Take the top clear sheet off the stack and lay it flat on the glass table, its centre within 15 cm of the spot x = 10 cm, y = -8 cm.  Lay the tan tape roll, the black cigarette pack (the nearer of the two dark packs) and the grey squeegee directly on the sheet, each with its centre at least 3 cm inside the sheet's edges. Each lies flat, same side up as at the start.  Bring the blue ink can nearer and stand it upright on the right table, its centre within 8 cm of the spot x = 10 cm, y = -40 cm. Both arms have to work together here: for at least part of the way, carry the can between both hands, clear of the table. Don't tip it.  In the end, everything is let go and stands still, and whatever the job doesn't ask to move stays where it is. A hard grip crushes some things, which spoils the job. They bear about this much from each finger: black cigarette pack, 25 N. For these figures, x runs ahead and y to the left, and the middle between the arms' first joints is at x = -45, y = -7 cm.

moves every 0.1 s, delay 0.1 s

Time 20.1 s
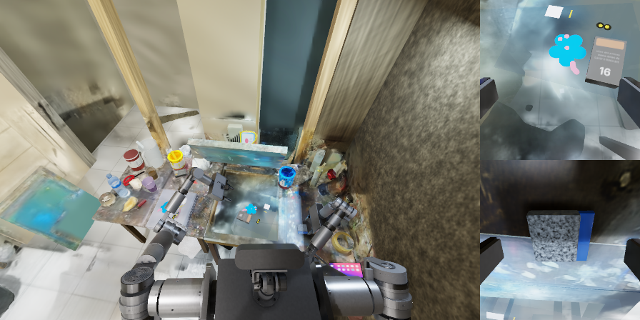C549 R596803372476597501493500400080e574765314 L482780416568573495486506401078e398742349

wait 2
R499506500
R498512501
R498515500e511511489
R498512499e516514489
R502514497
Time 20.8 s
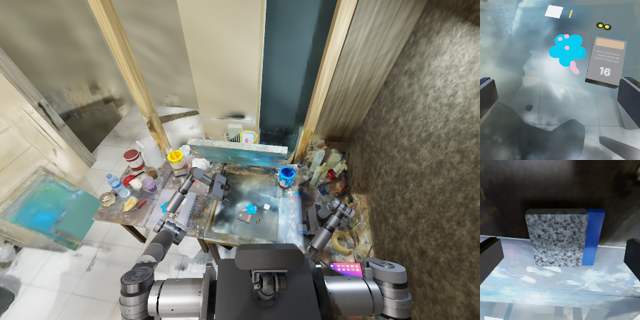C549 R595807373475597502493500400080e576767311 L482780416568573495486506401078e398742349

R500514499
R498515499e512510490
R499509499e517511491
R504505498499500499472
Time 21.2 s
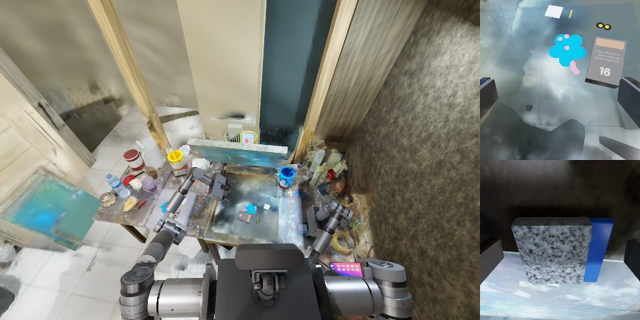C549 R594812373475597502493500400080e579770308 L482780416568573495486506401078e398742349

R502501499500501500472
R500500500500501500490
R500500500500500500493
R500500500500500500493
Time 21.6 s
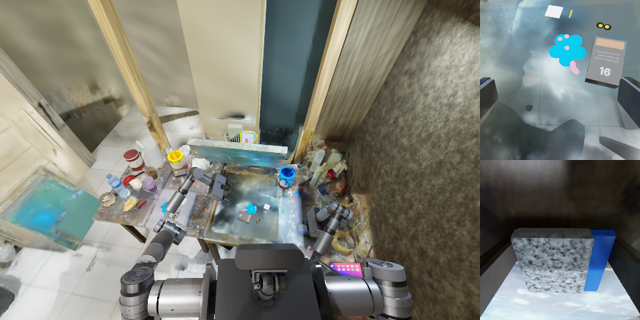C549 R595813373475597501492500400059e581772307 L482780416568573495486506401078e398742349

R500500500500500500493
R506498499
R512497498
R515496498
R510497499e518506500
R507485500e519504505
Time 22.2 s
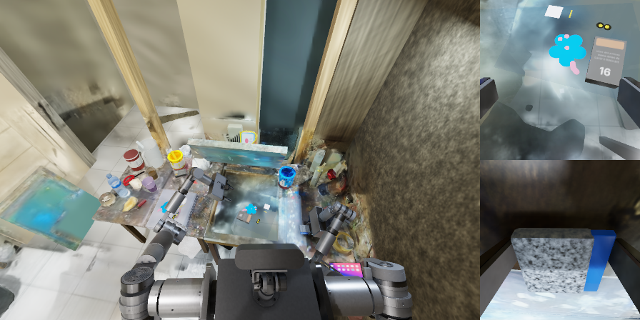C549 R598812372475597501493499400059e584772308 L482780416568573495486506401078e398742349

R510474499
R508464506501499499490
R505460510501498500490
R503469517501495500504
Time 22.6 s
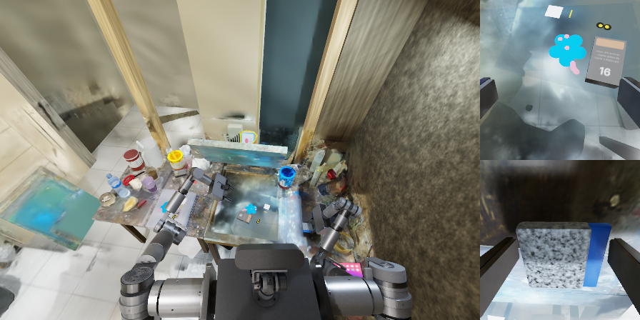C549 R600803371475597500493498400059e590772312 L482780416568573495486506401078e398742349

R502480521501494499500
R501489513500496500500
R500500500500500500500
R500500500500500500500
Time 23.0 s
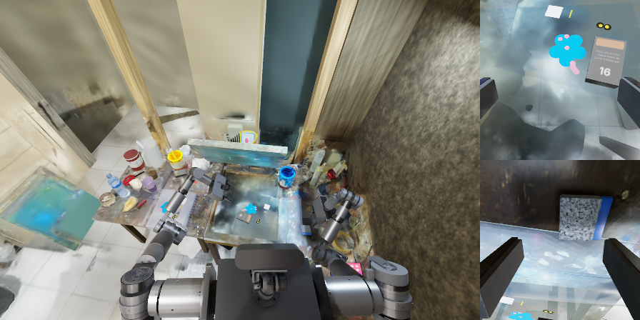C549 R601793377475597499500499400052e593767322 L482780416568573495486506401078e398742349

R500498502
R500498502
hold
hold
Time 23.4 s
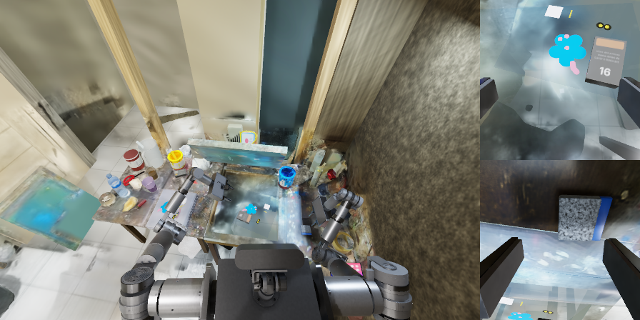C549 R601793378475597499500499400052e593767322 L482780416568573495486506401078e398742349

R498505497500500498512
R496509493500501497512
R494511491500501496500
R495510492500501496500
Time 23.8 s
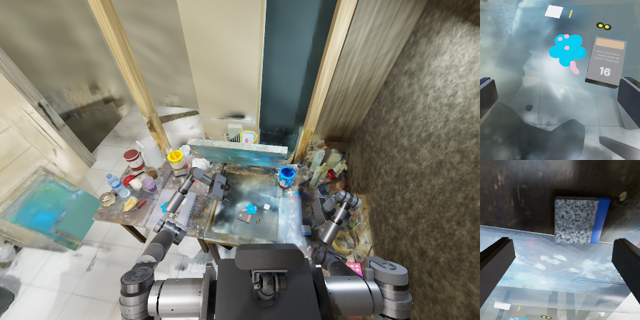C549 R601795376477597499499499400064e592768320 L482780416568573495486506401078e398742349

R495511492500501497512
R495511493500501497512
R495512492499501497500
R495512492499501497500
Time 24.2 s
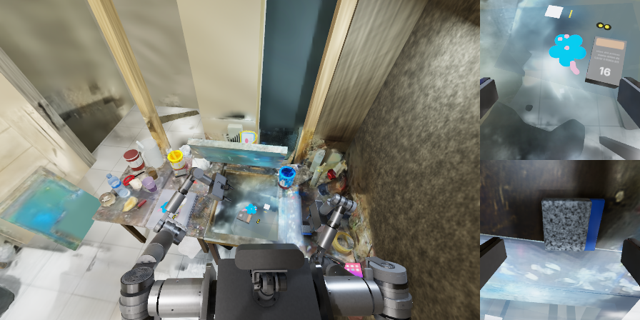C549 R599799374483598500498500400076e589771314 L482780416568573495486506401078e398742349

R496510494500501497500
R497511496
R498513498e505506490
R498514498e507506491
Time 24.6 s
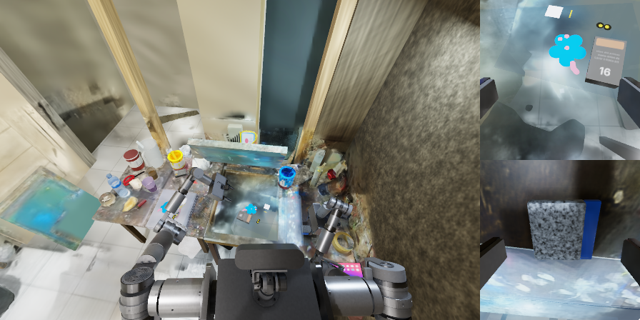C549 R597804371486599500496500400076e587773309 L482780416568573495486506401078e398742349

R500515498
R499510498
R499509498
R499512500
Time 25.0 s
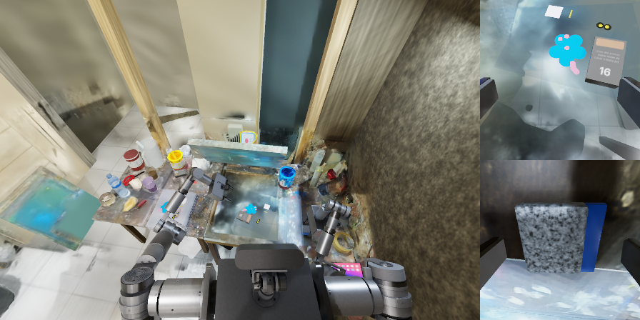C549 R597809371487599500496500400076e588775306 L482780416568573495486506401078e398742349

R499513499e507505493
R499507499499500500476e508504495
R502502499499500499476
R501500500500500499492
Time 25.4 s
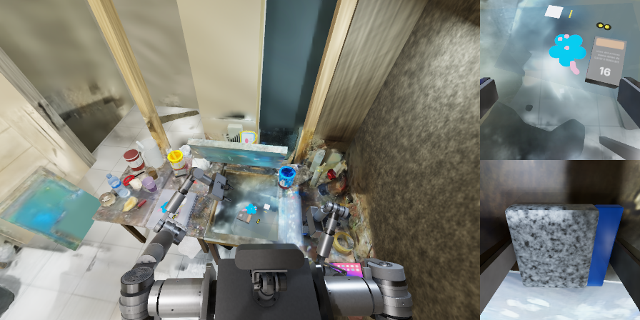C549 R596813371487599500496499400060e590776304 L482780416568573495486506401078e398742349

R500500499500500500493
R500500500500500500493
R500500500500500500493
R501488500
R502476500
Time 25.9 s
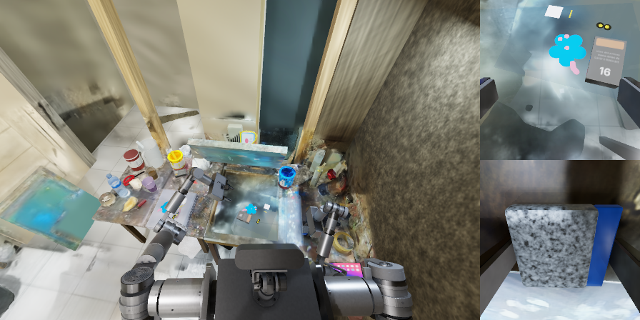C549 R596813371487599500496499400060e590776304 L482780416568573495486506401078e398742349

R504464501
R504456500
R501464494502497500490
R497475487502494500490
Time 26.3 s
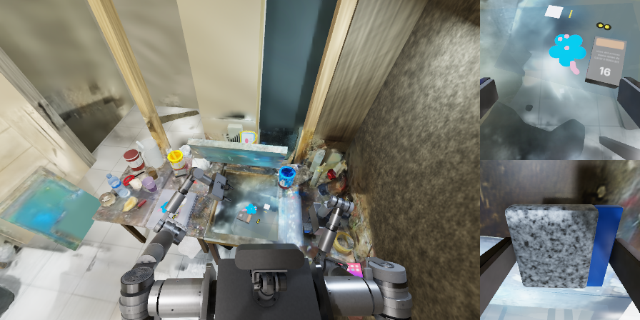C549 R597798369487599499497498400060e592773311 L482780416568573495486506401078e398742349

R498489491500496499490
R500497499
hold
hold
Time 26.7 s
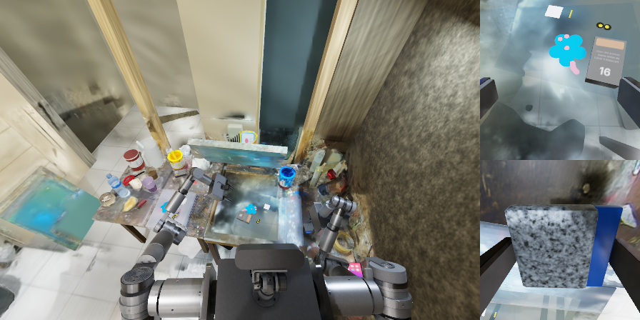C549 R597793366487599499502499400060e593773313 L482780416568573495486506401078e398742349

hold
R495500503501497500490e499500501
R482498512502490501490e497497505
R465496521503481501490e495494511
R448495528505473501490e493491515
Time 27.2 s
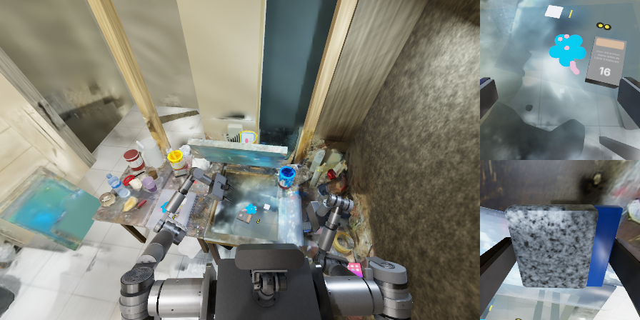C549 R592793369487599499512501401060e592772314 L482780416568573495486506401078e398742349

R434495529505467501490e491488519
R425496525504463501490e490485522
R422499517503462500490e490483523
R425503511502463498490e491482524
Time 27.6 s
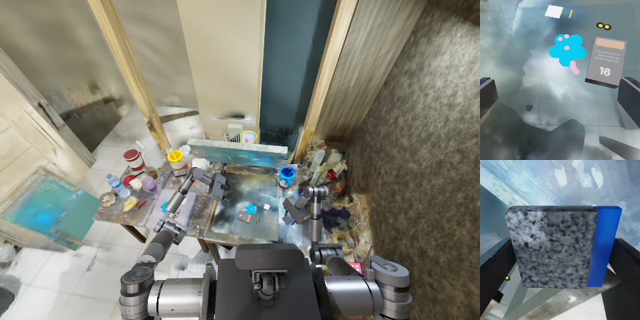C549 R563792380485599499559508419059e589767322 L482780416568573495486506401078e398742349

R433508503501465497490e491481524
R443513497499468496490e492481522
R456516495498474496490e493481521
R469517494497479495490e495483518
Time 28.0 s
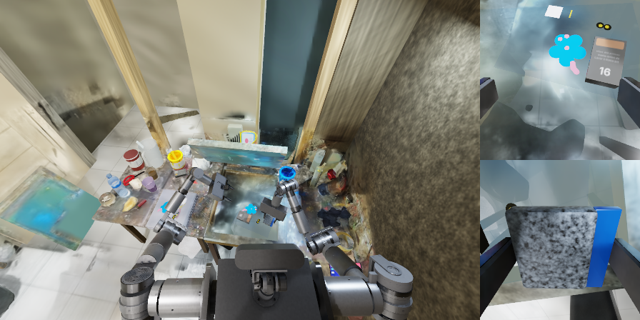C549 R538796381489599493588507454059e586760331 L482780416568573495486506401078e398742349

R480515497498484495490e496484516
R488512499498489496490e497488512
R495507500499494498490e498493507
R499502500e500498502
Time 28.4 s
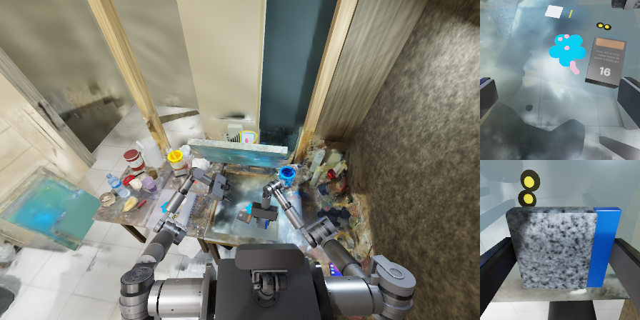C549 R528802379497599487597500477059e584754337 L482780416568573495486506401078e398742349

hold
hold
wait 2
R499506500
R499512500
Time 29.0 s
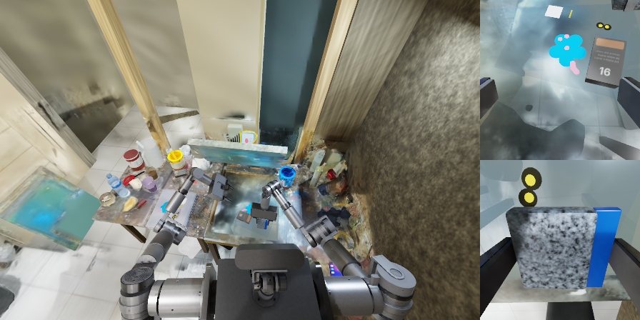C549 R528803379497599487598500478059e584754337 L482780416568573495486506401078e398742349

R500513499
R501513499
R501514500
R501513500
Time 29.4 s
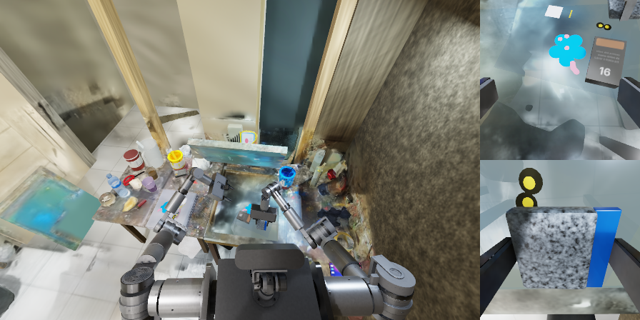C549 R527808379497599488598500479059e584755336 L482780416568573495486506401078e398742349

R500509499
R500506499
R500503500500500500516
R501502500500500500516
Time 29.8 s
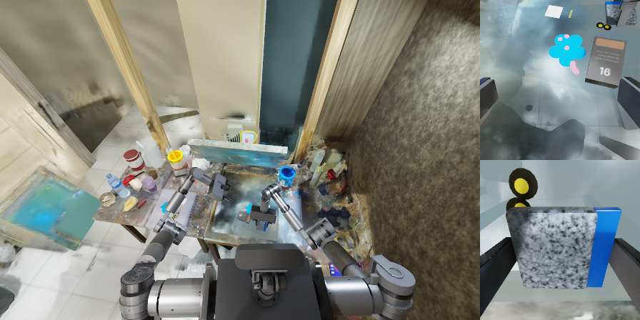C549 R527811379497599487598500478064e585756335 L482780416568573495486506401078e398742349

R501501500500500500506
hold
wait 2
R503488501
R505477502500502500500
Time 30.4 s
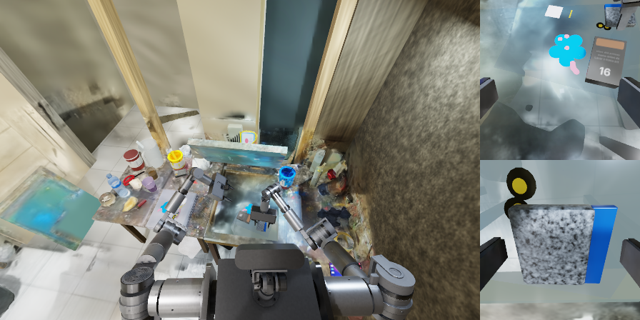C549 R528811379497599487598500479075e585756335 L482780416568573495486506401078e398742349

R516474509500507499480
R526474513500510499480
R527476514500510500480
R524480513501508500485
